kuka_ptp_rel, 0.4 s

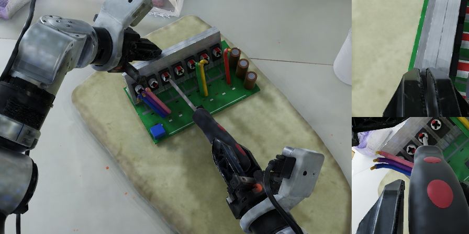R joints -30 -77 71 -51 90 -40 -27, 275 -88 146, 88 42 -23, 16 -71 -69, 26. L joints -81 24 -30 49 -32 56 -41, 436 17 118, 40 -61 -68, -71 -68 19, 0. Camera 79 -29 682, 40 2 -92, 4 -100 0

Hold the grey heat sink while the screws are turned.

R: PTP_REL {A1 -0.49, A2 0.71, A3 -0.02, A4 0.63, A5 0.21, A6 0.31, A7 -0.16}
R: GRIP(15.5)
L: PTP_REL {A1 0.09, A2 0.01, A3 0.06, A4 -0.25, A5 -0.04, A6 0.08, A7 0.18}
